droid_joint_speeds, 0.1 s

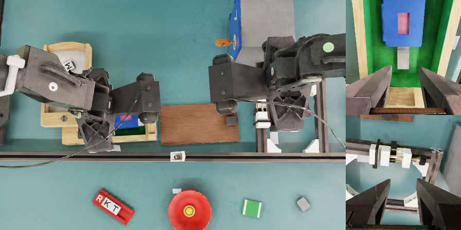R joints 1 -6 26 0 69 -3, -5 -154 142, 1 0 -100, 100 6 1, 28. L joints -7 5 38 -1 47 -12, -35 164 48, 0 0 -100, -99 -11 0, 29. Camera -162 14 804, 18 1 -98, 1 -100 -1

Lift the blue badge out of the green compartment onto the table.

[0.00, 0.00, 0.00, 0.00, 0.00, 0.00, 0.58, -0.01, 0.07, 0.03, 0.00, -0.10, 0.00, 0.55]
